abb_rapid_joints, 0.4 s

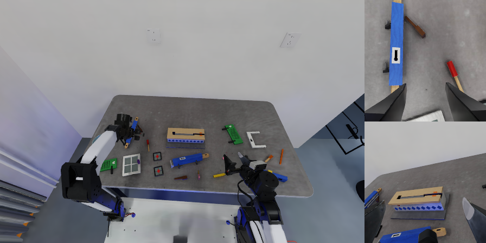R joints 4 16 26 -18 -21 20, 226 -226 259, 90 41 -18, 32 -87 -39, 89. L joints -1 87 66 -37 -1 3, 386 305 146, 51 2 -86, -3 -100 -5, 45. Camera -105 -5 890, 64 3 -77, 5 -100 1
T_ROB_R: MoveAbsJ [4.0,16.0,26.1,-17.8,-20.7,19.7], vmax, fine, tool0;
T_ROB_R: g_MoveTo 88.6;
T_ROB_L: MoveAbsJ [-0.8,86.8,66.3,-36.6,-1.4,2.8], vmax, fine, tool0;
T_ROB_L: g_MoveTo 45.2;

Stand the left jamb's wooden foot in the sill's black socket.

T_ROB_L: MoveAbsJ [-1.3,102.5,82.2,-47.4,-7.8,3.1], vmax, fine, tool0;
T_ROB_L: g_MoveTo 44.5;
